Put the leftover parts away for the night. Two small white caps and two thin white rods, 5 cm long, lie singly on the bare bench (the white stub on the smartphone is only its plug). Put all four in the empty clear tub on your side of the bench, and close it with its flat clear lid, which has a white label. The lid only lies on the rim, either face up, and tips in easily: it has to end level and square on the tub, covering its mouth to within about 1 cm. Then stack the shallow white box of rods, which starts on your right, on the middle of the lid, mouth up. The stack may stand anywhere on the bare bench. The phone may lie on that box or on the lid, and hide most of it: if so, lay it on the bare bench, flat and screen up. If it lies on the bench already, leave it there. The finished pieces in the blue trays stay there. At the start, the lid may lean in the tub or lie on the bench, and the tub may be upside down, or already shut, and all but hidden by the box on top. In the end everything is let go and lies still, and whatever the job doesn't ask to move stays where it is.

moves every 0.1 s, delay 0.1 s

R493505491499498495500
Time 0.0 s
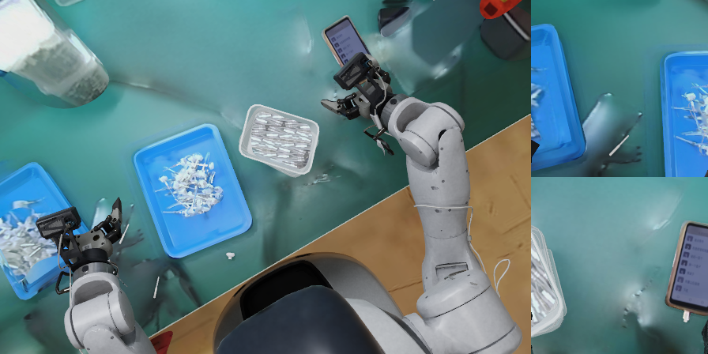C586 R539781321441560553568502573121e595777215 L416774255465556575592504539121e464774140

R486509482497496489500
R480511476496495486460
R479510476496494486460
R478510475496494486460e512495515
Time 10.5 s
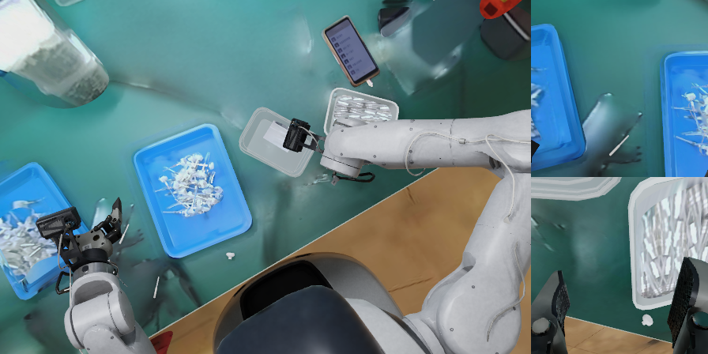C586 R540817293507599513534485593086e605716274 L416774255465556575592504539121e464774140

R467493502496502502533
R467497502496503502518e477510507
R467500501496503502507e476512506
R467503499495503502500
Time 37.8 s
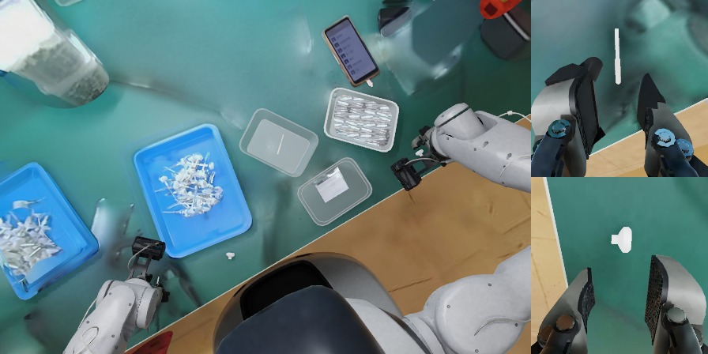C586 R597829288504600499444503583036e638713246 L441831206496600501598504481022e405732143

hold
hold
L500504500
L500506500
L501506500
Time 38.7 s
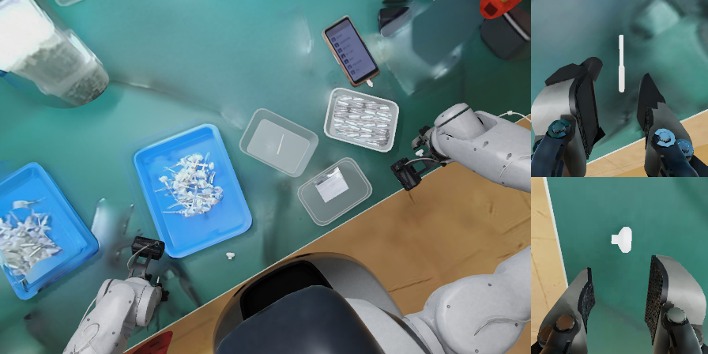C586 R597829288504600499444503583036e638713246 L441835206496600500598504481022e406733143

L502507500
L501506500
L501506500
L501507500
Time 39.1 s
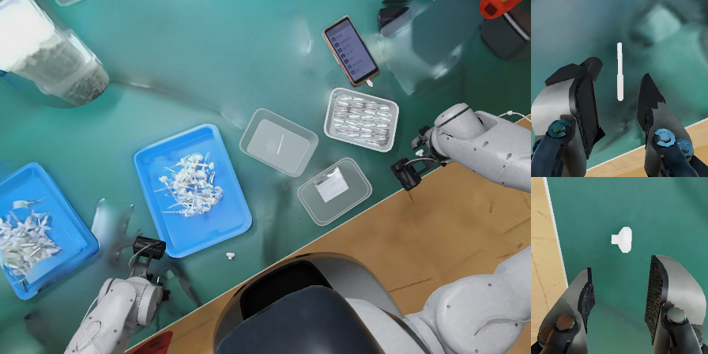C586 R597829288504600499444503583036e638713246 L441837206496600500598504481022e406734144

L501507500
L501506500
L501504500
L501504500
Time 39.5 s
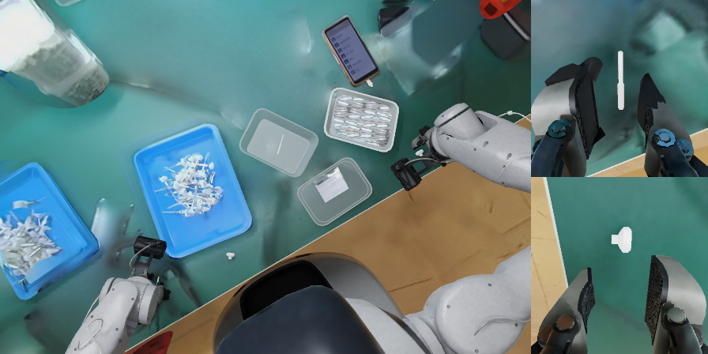C586 R597829288504600499444503583036e638713246 L441839206496600500598504481022e406735145

L501504500
L501505500
L500500500
L500500500
L500499500
L500499499
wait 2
L500499500500500500478
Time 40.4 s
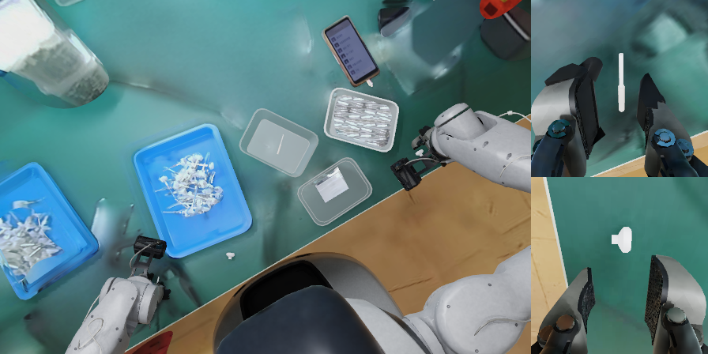C586 R597829288504600499444503583036e638713246 L441839206496600500598504481022e407735145

L500500500500500500478
L500500500500500500489
hold
L503485504
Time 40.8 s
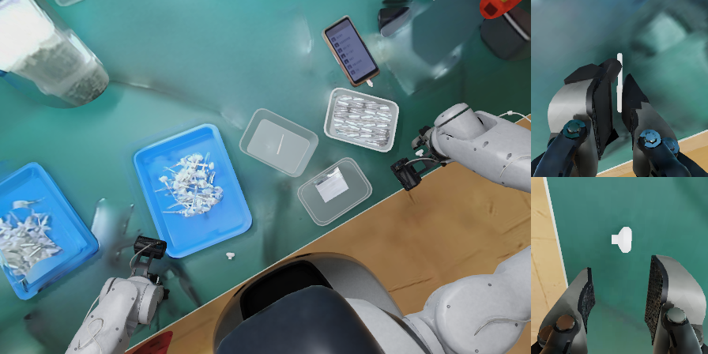C586 R597829288504600499444503583036e638713246 L441839206496600500598503481001e406735145

L507470508501500499500
L513467520503500499500
L517473525503499499500
L522479527503500498500
